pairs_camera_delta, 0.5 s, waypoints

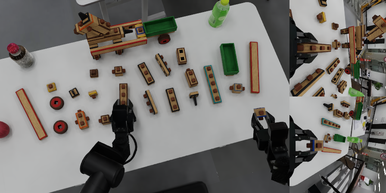R 408 72 955, 1 -69 73, 97 -17 -16, 31. L -82 27 1047, -3 -69 72, 100 -3 1, 31. Camera 1045, 0 -28 -96

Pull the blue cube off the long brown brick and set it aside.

R: position x=+56 y=+21 z=+32 rotation rx=-12.3 ry=-7.0 rz=+10.3 grip=-31 | L: position x=+0 y=+0 z=+0 rotation rx=+0.0 ry=+0.0 rz=-0.1 grip=-31
